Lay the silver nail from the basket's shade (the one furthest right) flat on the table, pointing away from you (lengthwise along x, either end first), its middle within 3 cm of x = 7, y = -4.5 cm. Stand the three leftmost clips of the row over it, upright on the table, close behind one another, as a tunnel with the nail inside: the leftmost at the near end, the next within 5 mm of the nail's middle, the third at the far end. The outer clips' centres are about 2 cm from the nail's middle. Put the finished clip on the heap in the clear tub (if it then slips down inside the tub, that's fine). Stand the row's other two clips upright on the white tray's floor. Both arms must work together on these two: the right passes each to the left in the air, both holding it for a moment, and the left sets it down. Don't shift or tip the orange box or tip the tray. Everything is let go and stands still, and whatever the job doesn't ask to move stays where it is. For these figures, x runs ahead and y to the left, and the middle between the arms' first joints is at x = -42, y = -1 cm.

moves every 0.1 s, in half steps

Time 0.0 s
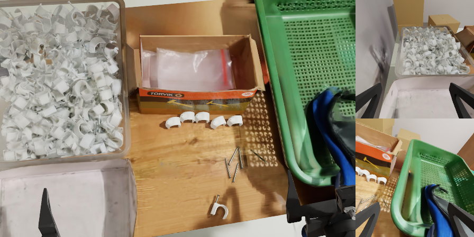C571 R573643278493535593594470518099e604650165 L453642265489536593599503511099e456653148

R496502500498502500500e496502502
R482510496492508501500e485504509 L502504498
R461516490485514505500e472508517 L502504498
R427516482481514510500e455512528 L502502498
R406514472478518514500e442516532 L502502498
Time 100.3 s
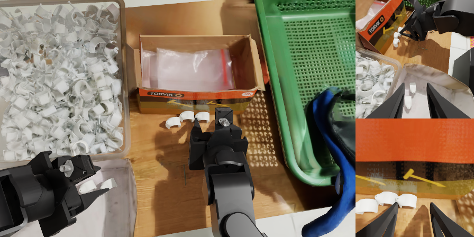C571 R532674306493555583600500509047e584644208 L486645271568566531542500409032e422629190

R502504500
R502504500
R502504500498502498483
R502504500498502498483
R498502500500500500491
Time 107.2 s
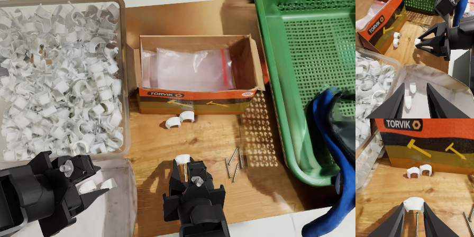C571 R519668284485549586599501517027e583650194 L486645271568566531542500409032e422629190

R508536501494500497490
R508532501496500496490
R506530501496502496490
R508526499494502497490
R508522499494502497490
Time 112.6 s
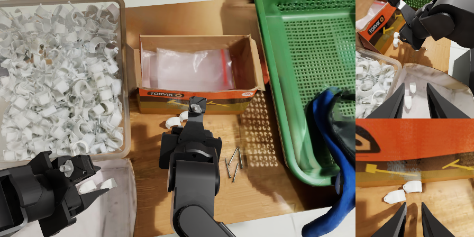C571 R523673301505575566600500493022e572639217 L486645271568566531542500409032e422629190

R507504511
R499508508502498500500
R498512504
R500510504
R498506502
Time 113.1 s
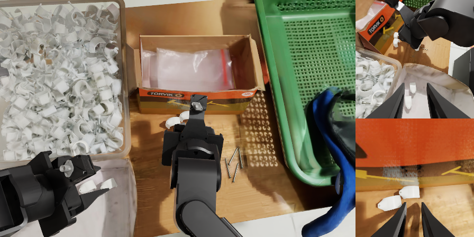C571 R524674302505574567600498495022e573638218 L486645271568566531542500409032e422629190

hold
R496496500
R496496500
R496496500
R496496500
hold
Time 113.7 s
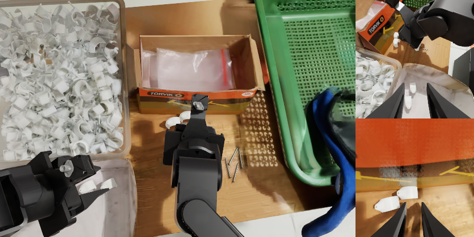C571 R524675303505574567600498494022e573638218 L486645271568566531542500409032e422629190

hold
R496498500502498502527
R496498500500498502527
R498502498500500500517
hold
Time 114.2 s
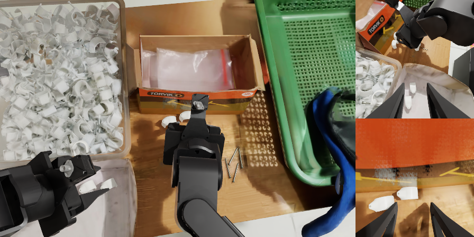C571 R524675303505574567600499494048e573638218 L486645271568566531542500409032e422629190

hold
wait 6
R498500504502498500500
R497500508504498500500
R501502512506498501500
R501502514506498501500
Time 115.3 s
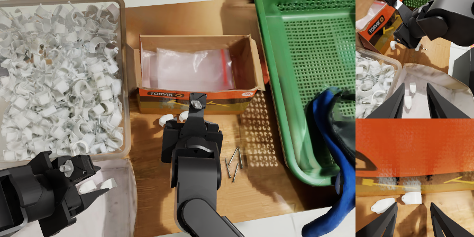C571 R523673305503571571600499497048e573638218 L486645271568566531542500409032e422629190

R507508511504500500500
R507508511
R505508507e505494509
R504508502
R508500505
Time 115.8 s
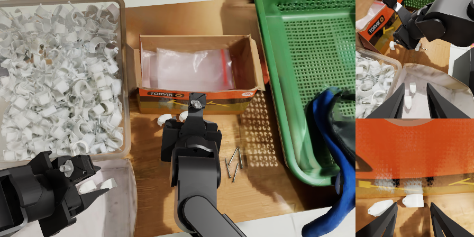C571 R522674306502570571600501497048e573638218 L486645271568566531542500409032e422629190

R511498507
R510500505
R508498505
R508500505
R508502503
R508504501
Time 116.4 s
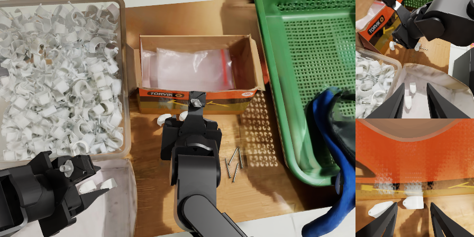C571 R522674306502570572600501497048e573637219 L486645271568566531542500409032e422629190

R506504501
R506502501
hold
hold
hold
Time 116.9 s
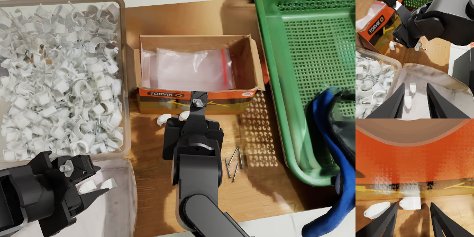C571 R523674306503570572600500497048e573637219 L486645271568566531542500409032e422629190

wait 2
R500498502
R500498504
R502498504
R502498504
R504500504
R504502502
R502502502
R504504500
R502504500
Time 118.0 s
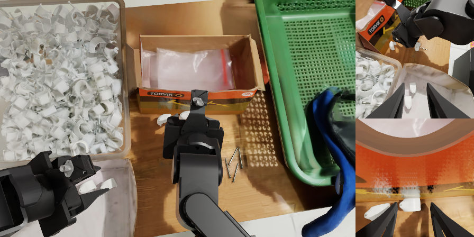C571 R523674307503570572600500496048e573637219 L486645271568566531542500409032e422629190

hold
hold
hold
R500498502502500500471
R500500500502500500471
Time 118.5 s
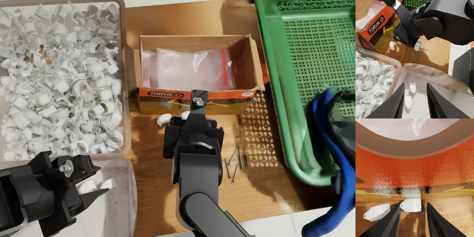C571 R523674307503569572600500496032e573637219 L486645271568566531542500409032e422629190

R500500498500500500482
R498502498500500500492
R500500500500500500492
R500500498500500500492
R501494494
R501486488498502498490
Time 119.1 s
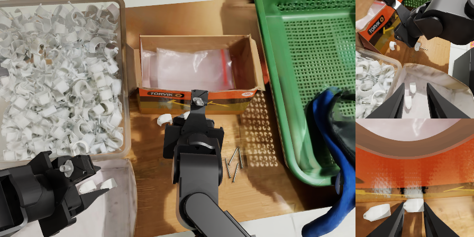C571 R524674306504570571600499496028e574637219 L486645271568566531542500409032e422629190

R503468472498506498490
R496452457500504498490
R482448442504498502490e525504493
R479454433508492505490e529510487
R482466444506490503490
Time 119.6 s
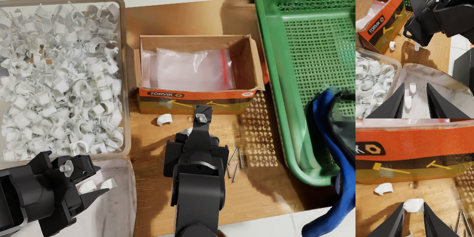C571 R524666295507571570600497493028e578638218 L486645271568566531542500409032e422629190

R484480440506492505490
R482484440506492505490
R483492436503490506490
R487492452504492504490
R490494463504496504490
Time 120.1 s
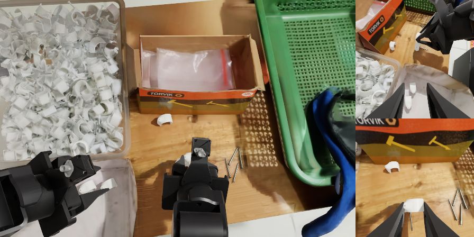C571 R523665284503569572600499497028e582642212 L486645271568566531542500409032e422629190

R489498469504496504490
R491504469
R493504475
R494500479502496502490
R494498479
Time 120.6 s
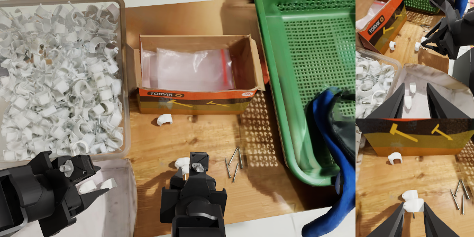C571 R522666279501569572600500499028e582644209 L486645271568566531542500409032e422629190

R496498483
R493502487
R493504489
R493506487
R493502489
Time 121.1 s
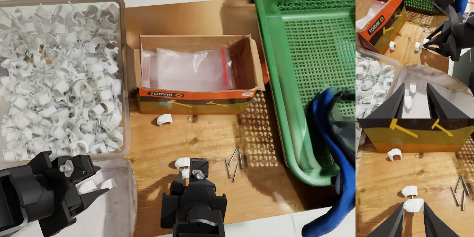C571 R522668277501568573600500499028e583644207 L486645271568566531542500409032e422629190

R493498491
R493498493
R493498493
R493498493
R493498493
R494496495
R496496498
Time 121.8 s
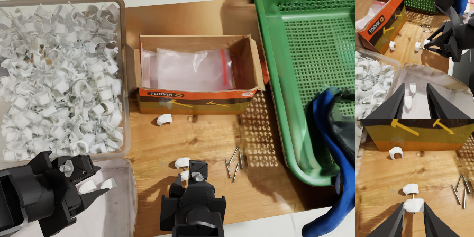C571 R521668277500568573600500500028e583645207 L486645271568566531542500409032e422629190

R496498500
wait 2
R502508502500498500490
R500516504498496498490
R502522504
R505522507496498498490
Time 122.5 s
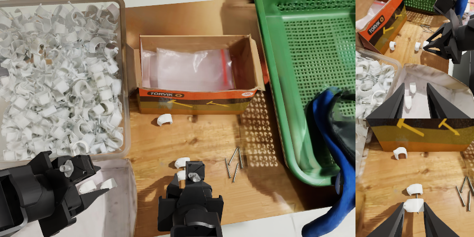C571 R520668277497568573600501503028e583645206 L486645271568566531542500409032e422629190

R507526507
R511524509
R511526509496500498490
R511524509
R513522509
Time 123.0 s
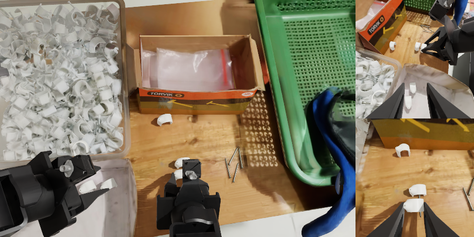C571 R519671278495568573600501506027e583645206 L486645271568566531542500409032e422629190

R513518507496504496490
R512514505496504496490
R508510505
R508508505
R510508505
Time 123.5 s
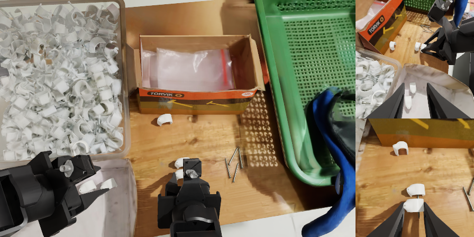C571 R520672278496569572600501505027e583645206 L486645271568566531542500409032e422629190

R510508505
R508506505
R504502504
R504500504
hold
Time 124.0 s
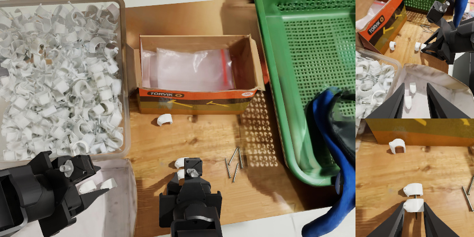C571 R521674278497570572600500505027e583645206 L486645271568566531542500409032e422629190

hold
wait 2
R500500500500500500520
R500500500500498500520
R500500500500498500515
hold
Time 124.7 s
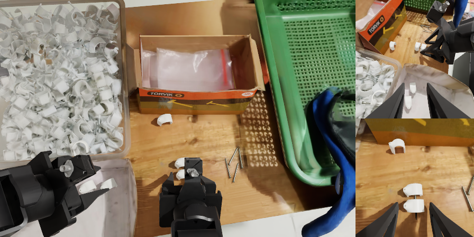C571 R521674278497570572600500505045e583645206 L486645271568566531542500409032e422629190

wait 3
R500490500502502502500
R500482498
R498468496504504504500
R496450496507504507500
R492452497507500507500
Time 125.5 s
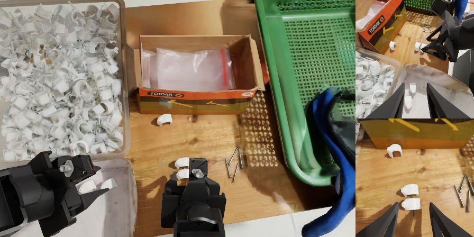C571 R521669278498569572600501501045e583645207 L486645271568566531542500409032e422629190

R492462499508500505500
R493476509504496500500
R484484518502490500500
R481484544500484498500
R479490562499480494500
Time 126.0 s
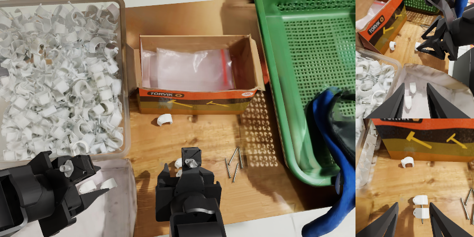C571 R516664283490568573599502511045e583642211 L486645271568566531542500409032e422629190

R494494558501488492500
R500506554499492492495
R491518545497488494495
R491516545499490494500
R492506539498494496500
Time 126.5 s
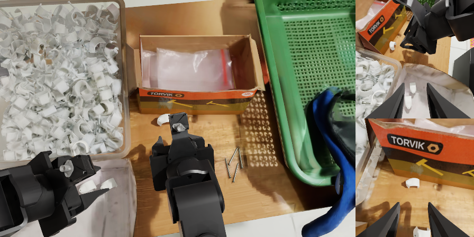C571 R514664295486568572598497522041e583637219 L486645271568566531542500409032e422629190

R491512527498496498500
R490516521498496498500
R487516513
R485510512
R483508510498498502500
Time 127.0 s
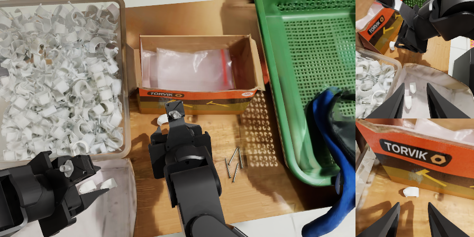C571 R513667300485569571597496524041e581635222 L486645271568566531542500409032e422629190

R485508509
R491510507
R491512505
R490510503
R490504501
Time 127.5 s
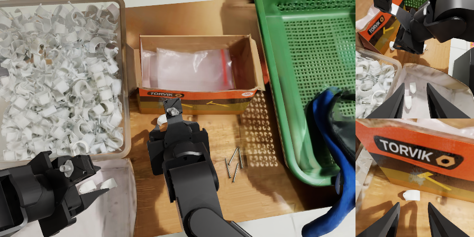C571 R513669301485569571597496524041e580634222 L486645271568566531542500409032e422629190

R490500499
R490498499
R490498499
R490498499
R492498499
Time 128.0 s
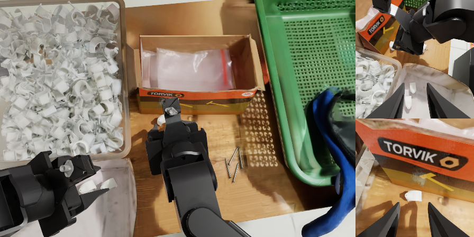C571 R512669301485569571597496524041e579634223 L486645271568566531542500409032e422629190

hold
hold
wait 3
R500508504500496500500
R499514506500494502500
R507516509498496502500
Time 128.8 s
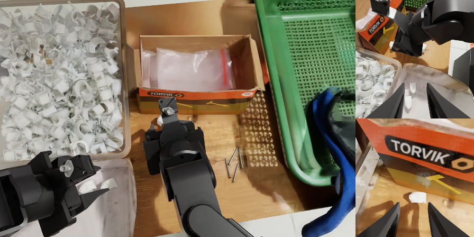C571 R510670302481569569596498528041e579634223 L486645271568566531542500409032e422629190

R509516509498498502500
R511516511500498500500
R511512507
R511510507498498500500
R507508507
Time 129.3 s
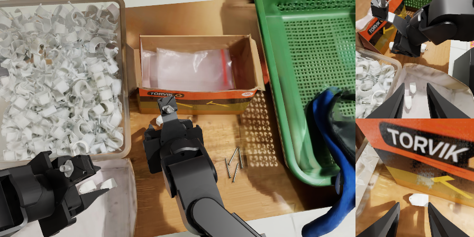C571 R509673303477570568595501531041e579634223 L486645271568566531542500409032e422629190

R511506507
R512504503
R508502501
R508502501
R508502501
R508502501
R506502501
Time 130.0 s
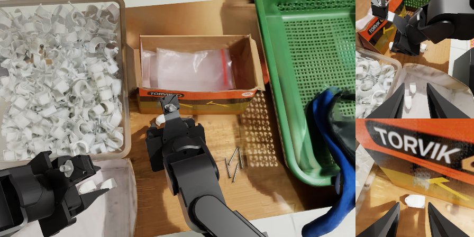C571 R510673303478570568595500531041e580634223 L486645271568566531542500409032e422629190

hold
hold
hold
R500504502
R499506506500498500500
R499508508498496500500
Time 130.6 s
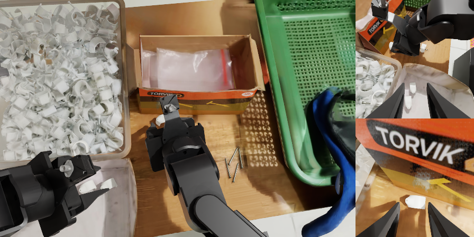C571 R510674304477570568595500532041e580634223 L486645271568566531542500409032e422629190

R503508510
R505502511
R503502506
R502502504
R502502504
hold
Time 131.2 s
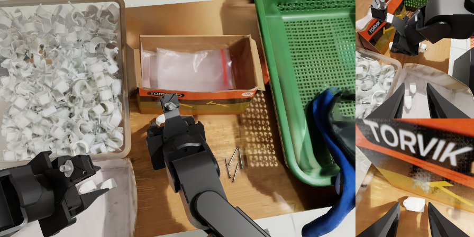C571 R510675304477570567595500533041e580633224 L486645271568566531542500409032e422629190

hold
hold
hold
R498498500498500500478
R498498500498500500478
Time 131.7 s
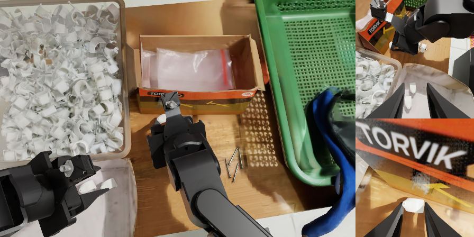C571 R511675305477571567595500532029e580633224 L486645271568566531542500409032e422629190

R498498500500500500488
R498500500500500500492
R498502498500500500492
R500502498500500500492
R501496494498500498490
R501490488
R498472476498504498490
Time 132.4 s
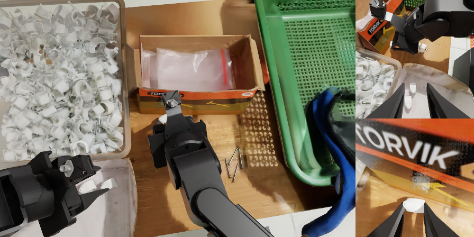C571 R512674304480573566595499530027e580633224 L486645271568566531542500409032e422629190

R500456466500506496490
R498450445502502500490
R503454430504500502490
R514466423506500505490
R516476421506500505490
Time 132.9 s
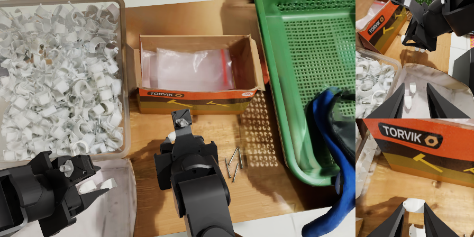C571 R516666292486573567597498523027e585636219 L486645271568566531542500409032e422629190

R509482437504500504490
R506488440504498504490
R510490445506500505490
R512498443
R507500452502500502490
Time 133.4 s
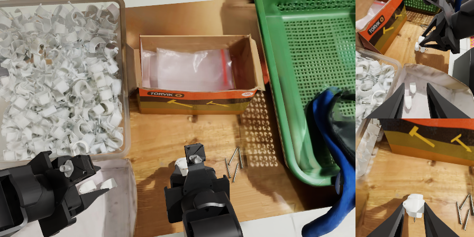C571 R520665280486571569598499521027e591641211 L486645271568566531542500409032e422629190

R504496464e509516471
R501500468504498504490
R503506470
R506504477
R506498484
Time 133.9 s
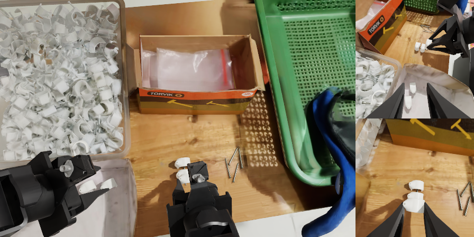C571 R521667275485571569598500521027e592643206 L486645271568566531542500409032e422629190

R504498482502502502490
R504500482
R500504482
R499502488
R499498490
